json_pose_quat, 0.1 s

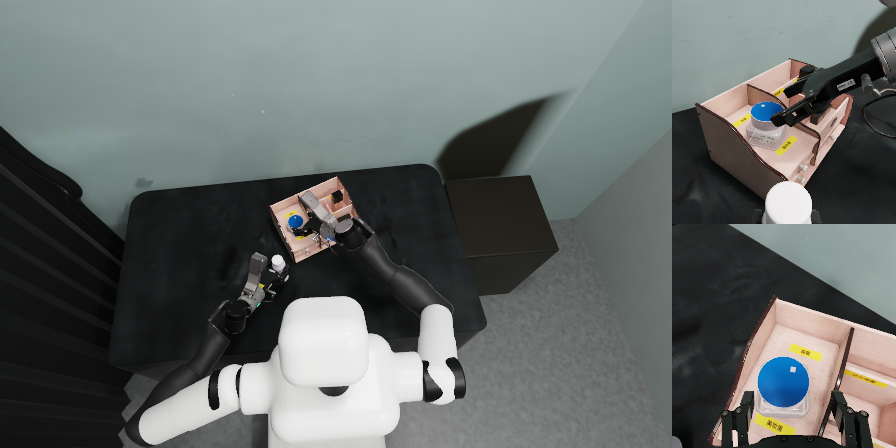R 556 91 158, 53 59 -61, 74 -67 0, 71. L 410 170 138, 79 -41 -45, -46 -89 -1, 44. Camera -105 -3 1369, 47 -1 -88, -4 -100 0
{"right": {"position": [0.556, 0.091, 0.158], "rotation": [0.180, -0.821, -0.364, -0.401], "gripper": 0.071}, "left": {"position": [0.410, 0.170, 0.138], "rotation": [0.121, 0.828, -0.202, 0.509], "gripper": 0.044}}

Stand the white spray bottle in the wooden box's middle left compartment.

{"right": {"position": [0.555, 0.055, 0.172], "rotation": [0.178, -0.822, -0.362, -0.402], "gripper": 0.072}, "left": {"position": [0.420, 0.149, 0.172], "rotation": [0.123, 0.824, -0.202, 0.515], "gripper": 0.000}}
